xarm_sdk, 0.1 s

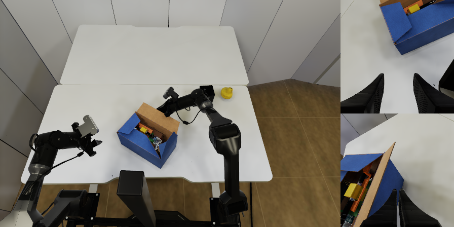R 423 8 140, -2 85 -53, 90 -22 -38, 0. L 217 245 228, 47 -30 -83, -76 -61 -21, 39. Camera -144 -48 997, 54 0 -84, 4 -100 3
right.set_servo_cartesian([423.2, 8.0, 139.8, -144.7, -49.3, 48.2])
right.set_gripper_position(0)
left.set_servo_cartesian([217.5, 245.0, 228.0, -166.0, -31.1, -58.4])
left.set_gripper_position(337)

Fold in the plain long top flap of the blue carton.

right.set_servo_cartesian([423.4, 8.0, 139.7, -144.8, -49.3, 48.2])
left.set_servo_cartesian([208.5, 252.4, 229.8, -168.2, -32.2, -53.1])
left.set_gripper_position(341)
